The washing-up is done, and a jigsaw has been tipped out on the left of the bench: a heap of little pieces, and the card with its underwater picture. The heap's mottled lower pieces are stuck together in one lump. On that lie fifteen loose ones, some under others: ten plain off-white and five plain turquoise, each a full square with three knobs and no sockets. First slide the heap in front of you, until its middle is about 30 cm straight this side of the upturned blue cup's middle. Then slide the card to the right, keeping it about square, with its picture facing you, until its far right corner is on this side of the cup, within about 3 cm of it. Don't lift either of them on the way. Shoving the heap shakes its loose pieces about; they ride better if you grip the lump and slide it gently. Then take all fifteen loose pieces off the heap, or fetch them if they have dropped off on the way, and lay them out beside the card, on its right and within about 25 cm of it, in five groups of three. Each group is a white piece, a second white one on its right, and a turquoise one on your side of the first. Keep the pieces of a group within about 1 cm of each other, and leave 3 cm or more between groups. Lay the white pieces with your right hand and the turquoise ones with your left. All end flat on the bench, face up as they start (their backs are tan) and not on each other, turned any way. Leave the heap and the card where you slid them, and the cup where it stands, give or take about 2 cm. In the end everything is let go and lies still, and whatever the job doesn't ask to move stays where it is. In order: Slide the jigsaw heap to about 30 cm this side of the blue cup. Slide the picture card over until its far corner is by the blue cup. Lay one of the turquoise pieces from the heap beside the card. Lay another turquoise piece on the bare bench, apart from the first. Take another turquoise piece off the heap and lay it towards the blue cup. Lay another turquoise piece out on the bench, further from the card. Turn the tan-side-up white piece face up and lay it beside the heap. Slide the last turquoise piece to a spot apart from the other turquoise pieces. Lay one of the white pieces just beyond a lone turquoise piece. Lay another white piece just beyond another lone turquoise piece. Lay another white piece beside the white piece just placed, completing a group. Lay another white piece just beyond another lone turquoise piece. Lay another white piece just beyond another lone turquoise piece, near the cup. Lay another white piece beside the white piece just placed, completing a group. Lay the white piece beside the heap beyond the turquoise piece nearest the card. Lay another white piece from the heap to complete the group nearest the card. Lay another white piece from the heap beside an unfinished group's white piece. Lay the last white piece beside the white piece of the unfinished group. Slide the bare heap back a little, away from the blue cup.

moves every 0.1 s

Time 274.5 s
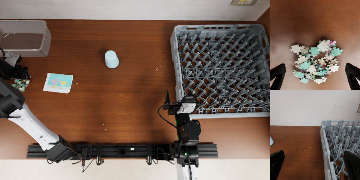C572 R548678306493509599600502507094 L350717332495600497600505504094

L504503499497499501500
L504503499
L502503498
L501502498
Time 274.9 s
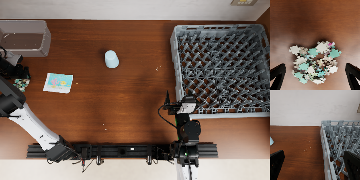C572 R548678306493509599600502506094 L350717332494600496600506505094

L501502498
L501502498
L501501499
L501501498
L501501499
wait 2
L500504498
L499506496
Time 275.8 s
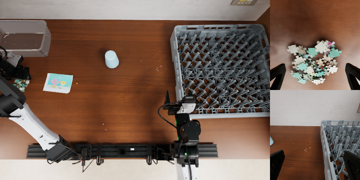C572 R548678306493509599600502506094 L351719331495600494600506505094

L499506496
L498505500
L497504501
L497503501
